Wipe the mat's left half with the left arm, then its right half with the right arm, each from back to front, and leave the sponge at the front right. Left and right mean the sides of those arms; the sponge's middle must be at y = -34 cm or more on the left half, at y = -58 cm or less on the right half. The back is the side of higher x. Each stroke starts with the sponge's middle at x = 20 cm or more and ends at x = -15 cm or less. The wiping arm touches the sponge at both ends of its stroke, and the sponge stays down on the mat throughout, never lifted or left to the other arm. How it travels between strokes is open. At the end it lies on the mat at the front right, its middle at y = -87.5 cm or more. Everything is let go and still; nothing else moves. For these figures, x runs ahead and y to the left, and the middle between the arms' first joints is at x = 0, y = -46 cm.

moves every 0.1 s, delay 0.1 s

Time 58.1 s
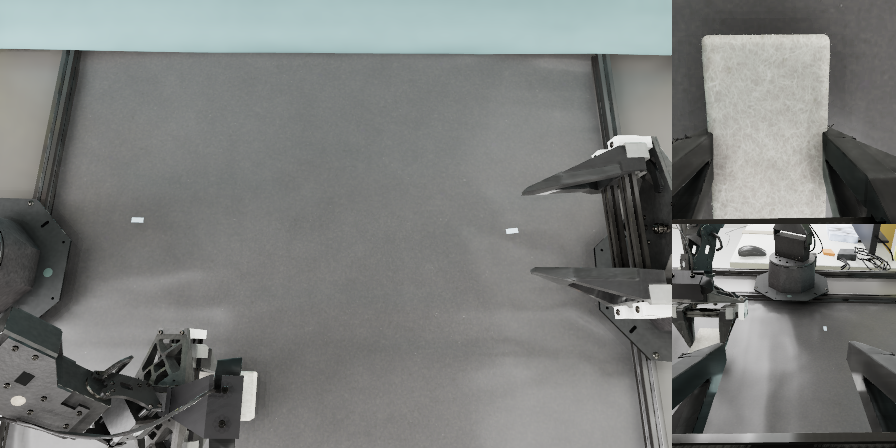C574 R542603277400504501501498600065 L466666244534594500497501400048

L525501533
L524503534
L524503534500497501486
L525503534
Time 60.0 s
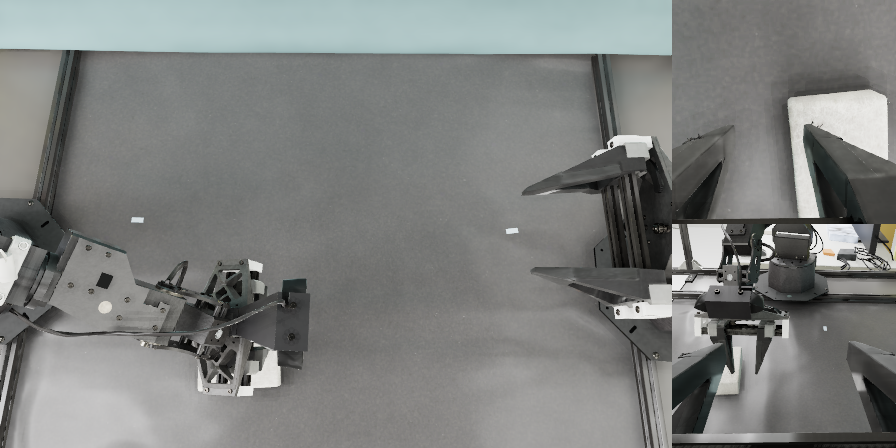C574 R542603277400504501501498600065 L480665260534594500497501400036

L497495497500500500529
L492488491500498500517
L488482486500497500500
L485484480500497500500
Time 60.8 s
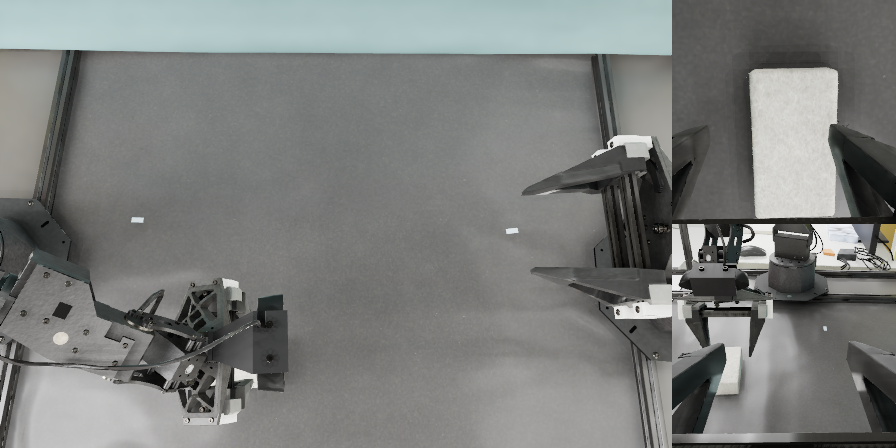C574 R542603277400504501501498600065 L475659253534594502505500400064

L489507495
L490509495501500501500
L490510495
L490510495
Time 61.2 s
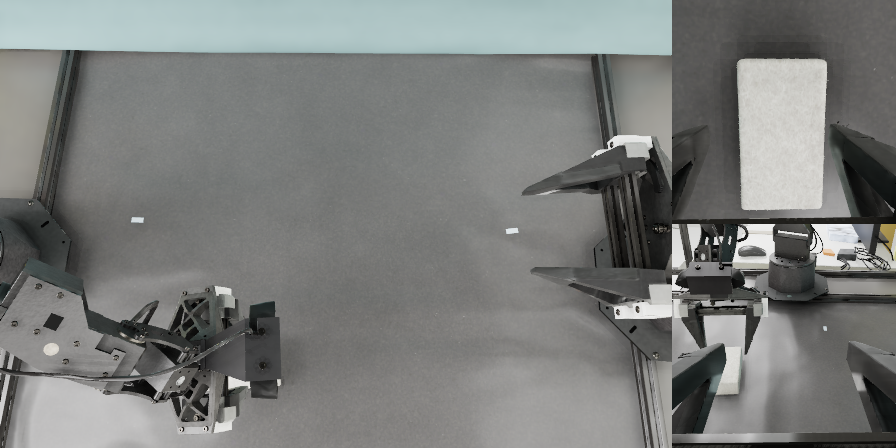C574 R542603277400504501501498600065 L474660251535594502507499400064

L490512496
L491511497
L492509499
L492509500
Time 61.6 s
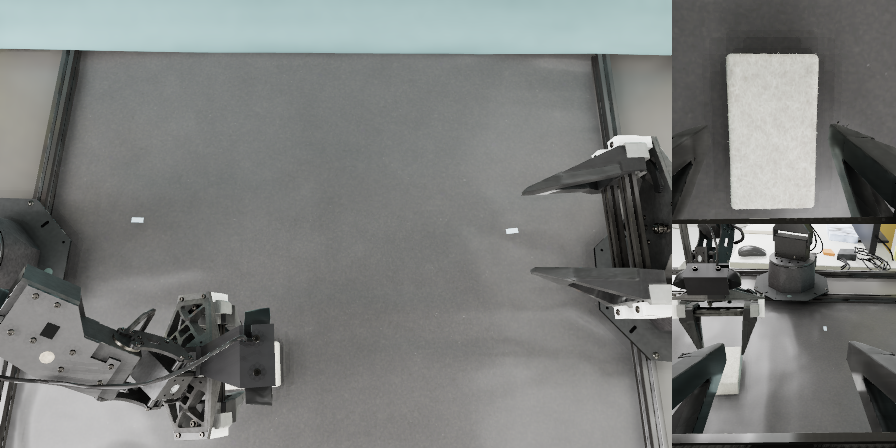C574 R542603277400504501501498600065 L473661250535594502507499400064

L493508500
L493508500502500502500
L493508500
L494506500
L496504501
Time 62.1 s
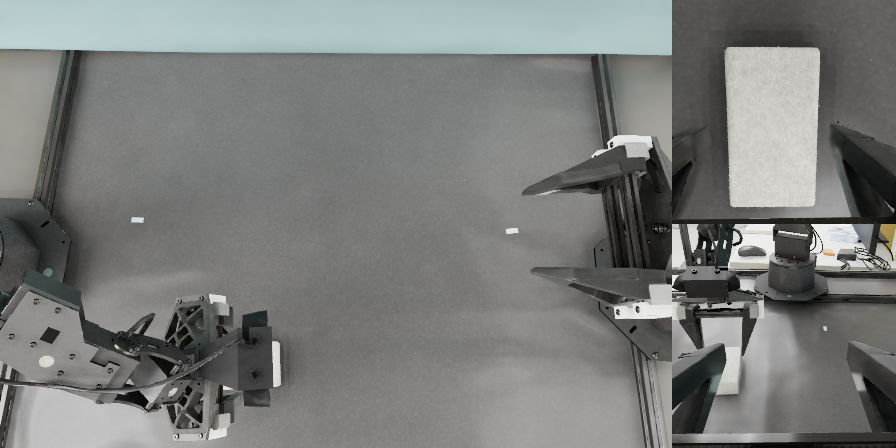C574 R542603277400504501501498600065 L472662250534594503507501400064

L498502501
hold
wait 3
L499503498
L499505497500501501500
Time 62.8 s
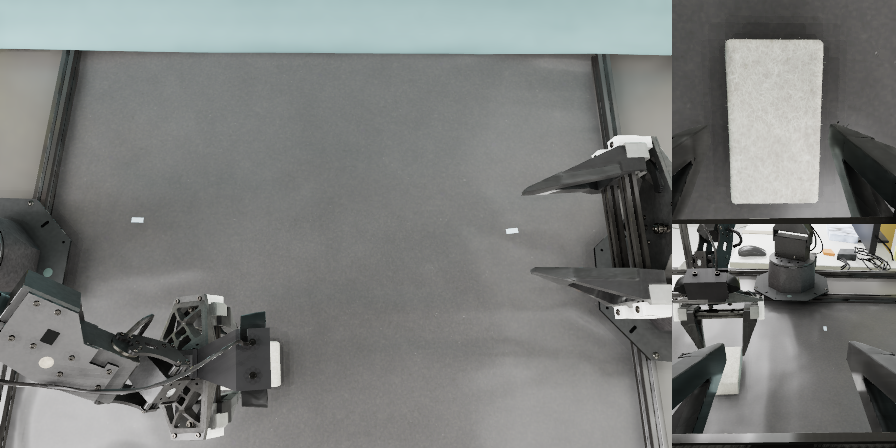C574 R542603277400504501501498600065 L471663250534594503507501400064

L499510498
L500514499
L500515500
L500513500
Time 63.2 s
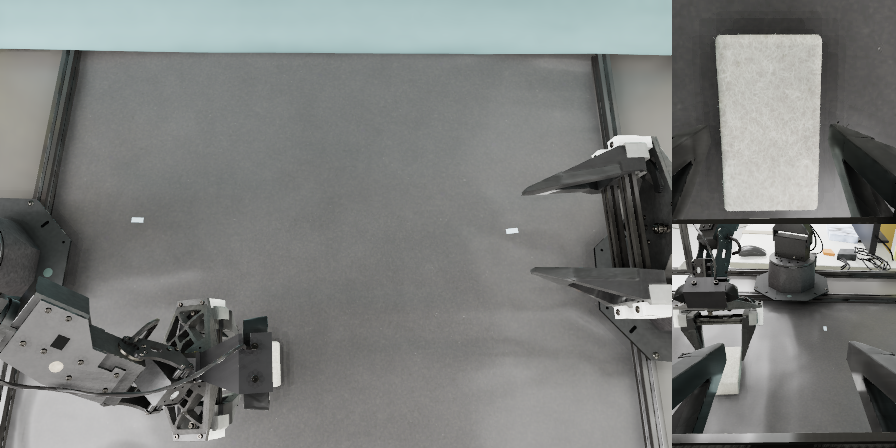C574 R542603277400504501501498600065 L471667250533594503506501400064

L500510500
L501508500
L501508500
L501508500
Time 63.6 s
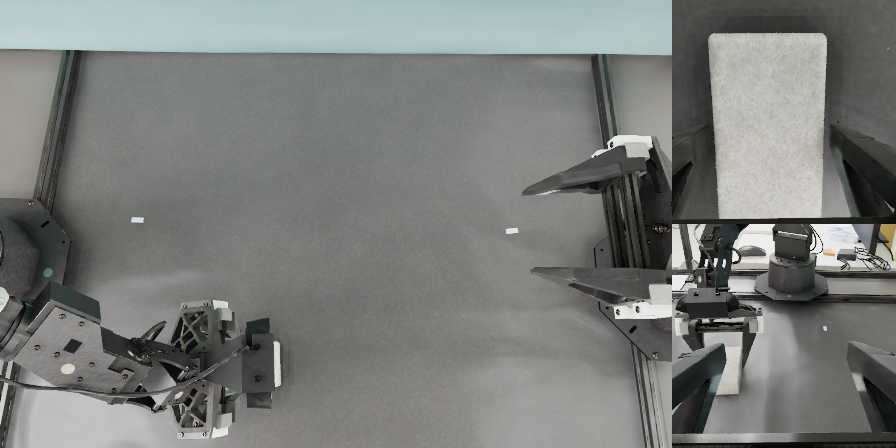C574 R542603277400504501501498600065 L471671250533594503506501400064

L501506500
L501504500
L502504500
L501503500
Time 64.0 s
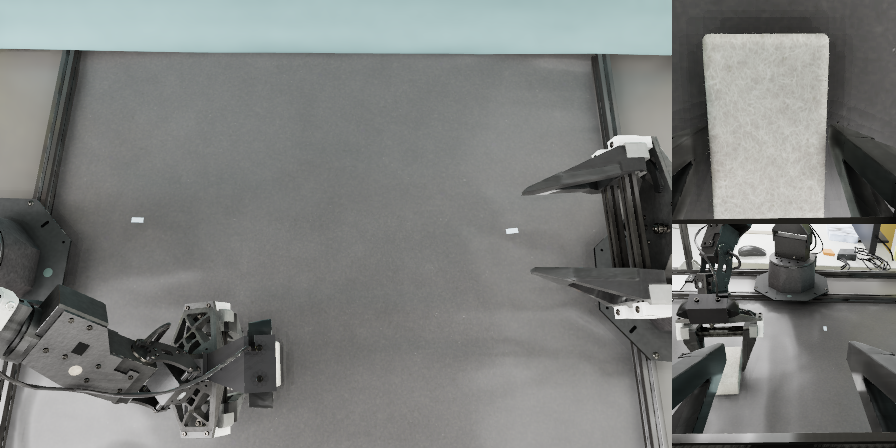C574 R542603277400504501501498600065 L471673250533594503506501400064

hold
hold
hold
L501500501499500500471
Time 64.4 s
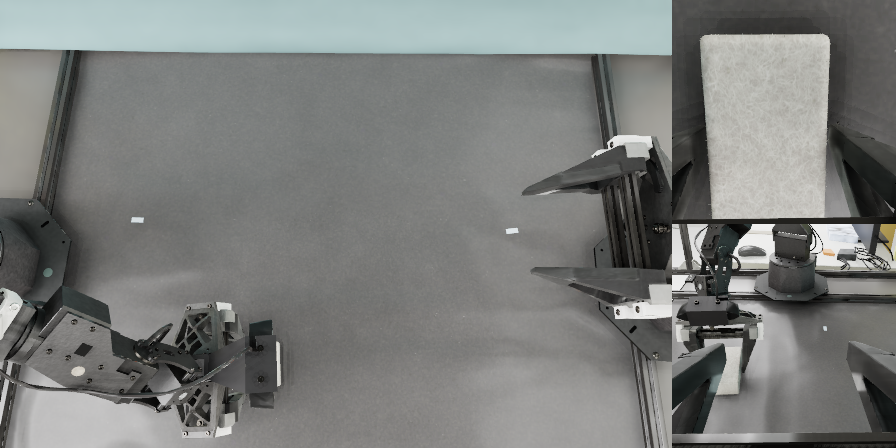C574 R542603277400504501501498600065 L471673250533594503506501400064

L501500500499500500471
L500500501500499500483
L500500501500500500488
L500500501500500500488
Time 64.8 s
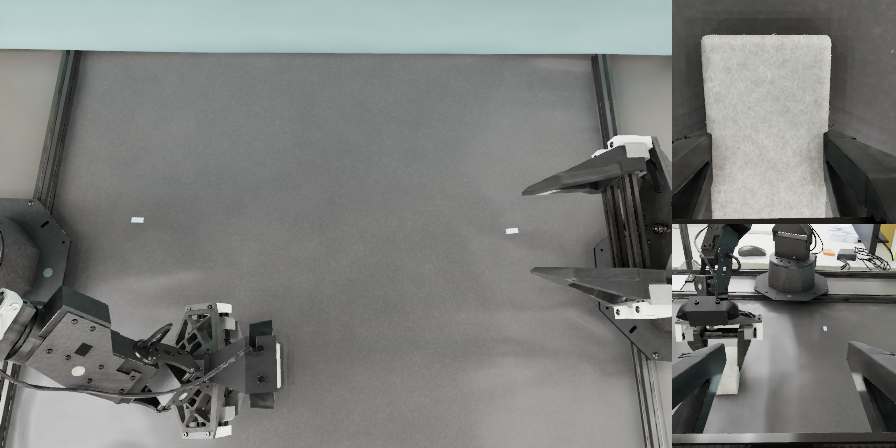C574 R542603277400504501501498600065 L471673249533594503506501400048

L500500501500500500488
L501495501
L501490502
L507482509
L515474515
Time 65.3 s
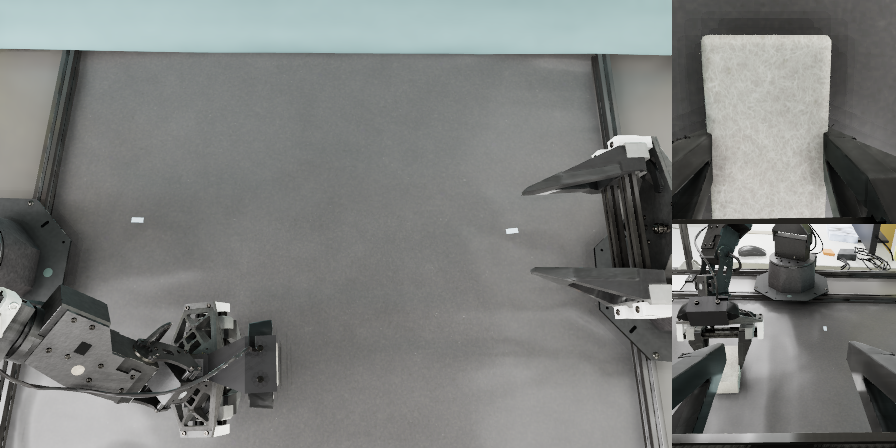C574 R542603277400504501501498600065 L470673251531595503505502400048

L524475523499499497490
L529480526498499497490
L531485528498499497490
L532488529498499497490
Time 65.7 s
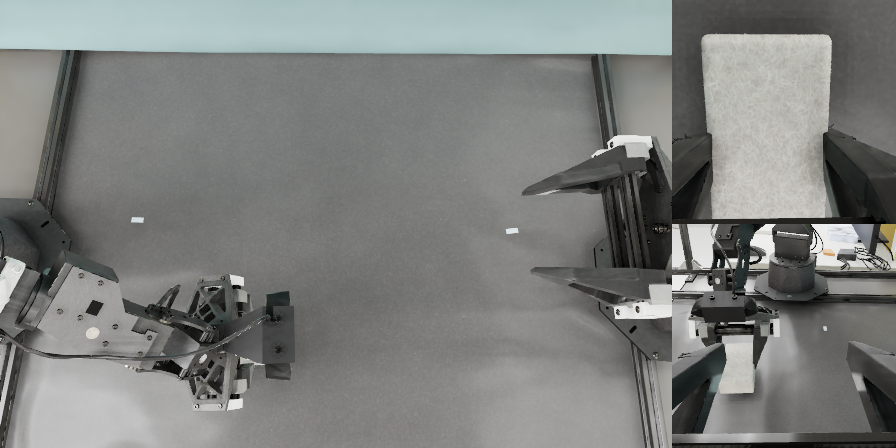C574 R542603277400504501501498600065 L477667260531595503504502400048

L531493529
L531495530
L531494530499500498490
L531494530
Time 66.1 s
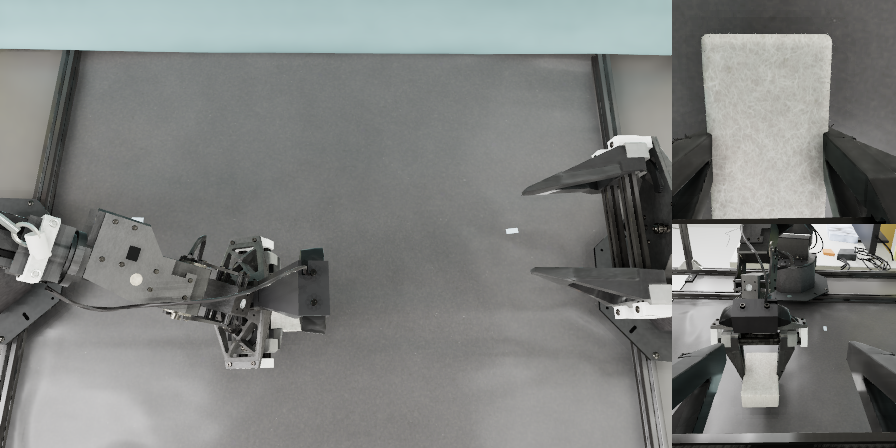C574 R542603277400504501501498600065 L486667271531595502503501400048

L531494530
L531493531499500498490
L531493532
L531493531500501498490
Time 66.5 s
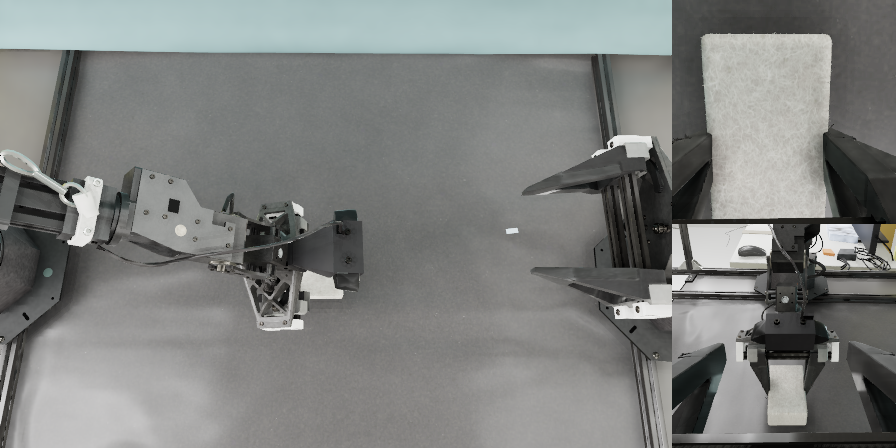C574 R542603277400504501501498600065 L494667282531595501501501400048

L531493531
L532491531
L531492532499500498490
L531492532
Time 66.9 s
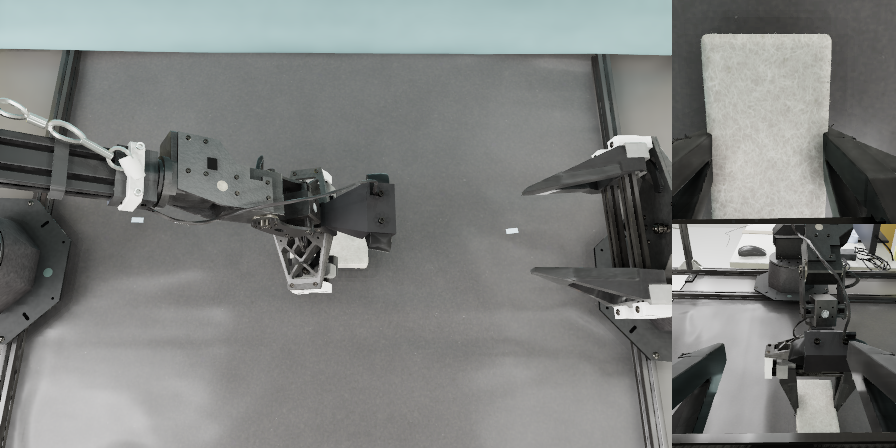C574 R542603277400504501501498600065 L503667292531595501500501400048

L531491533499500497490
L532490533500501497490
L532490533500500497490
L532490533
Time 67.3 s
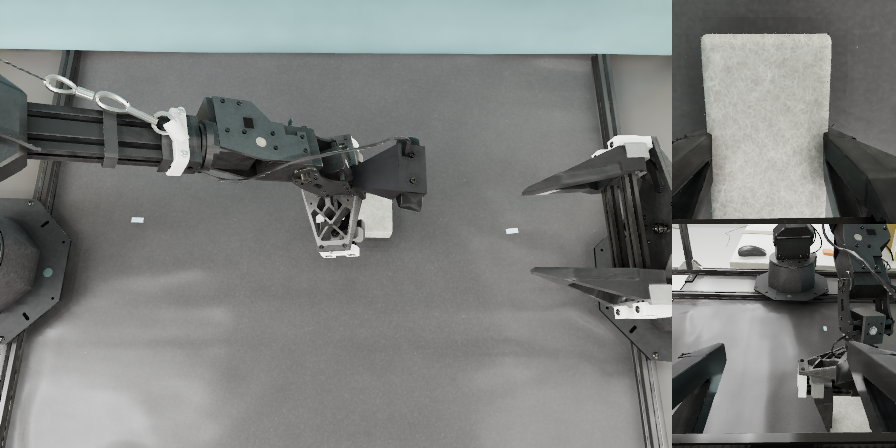C574 R542603277400504501501498600065 L512668303530595500498500400048

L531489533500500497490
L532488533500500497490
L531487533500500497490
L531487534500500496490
